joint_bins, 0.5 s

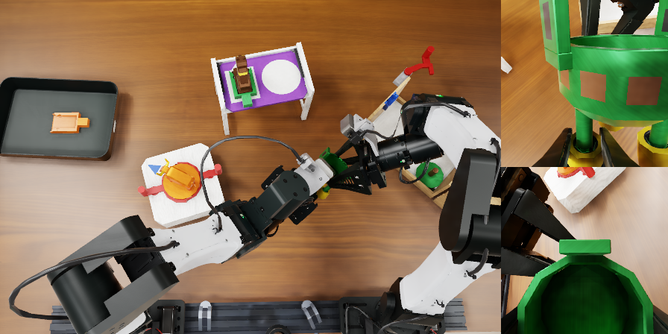R joints -8 110 66 -71 -56 -84, 270 -145 108, -14 86 -50, 83 -17 -52, 64. L joints -55 99 42 21 -9 0, 263 -97 83, 56 -58 -59, -76 -65 -9, 20. Camera 29 22 903, 30 0 -95, -1 -100 0

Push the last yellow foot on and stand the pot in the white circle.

128 129 128 127 129 128 138 128 128 130 126 130 127 38
